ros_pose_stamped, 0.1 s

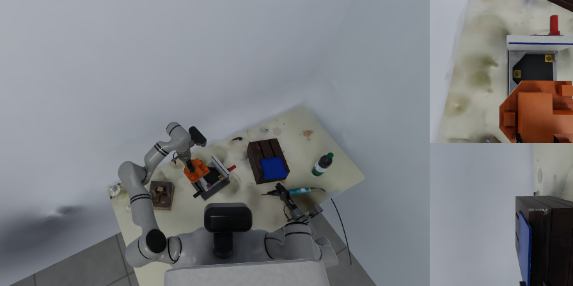R 338 -324 108, 92 40 1, 1 1 -100, 26. L 390 131 249, 7 -6 -100, -81 -58 -2, 37. Camera -146 48 1287, 54 -4 -84, -4 -100 2
right_pose: {position: {x: 0.3376, y: -0.3237, z: 0.1077}, orientation: {x: -0.589, y: 0.386, z: -0.387, w: 0.596}}
right_gripper: {position: 0.0259}
left_pose: {position: {x: 0.3899, y: 0.1307, z: 0.2489}, orientation: {x: 0.888, y: -0.457, z: 0.044, w: 0.011}}
left_gripper: {position: 0.0369}

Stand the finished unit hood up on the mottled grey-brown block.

right_pose: {position: {x: 0.3374, y: -0.3239, z: 0.1075}, orientation: {x: -0.589, y: 0.385, z: -0.387, w: 0.596}}
right_gripper: {position: 0.0256}
left_pose: {position: {x: 0.3817, y: 0.1580, z: 0.2401}, orientation: {x: 0.888, y: -0.458, z: 0.045, w: 0.014}}
left_gripper: {position: 0.0000}
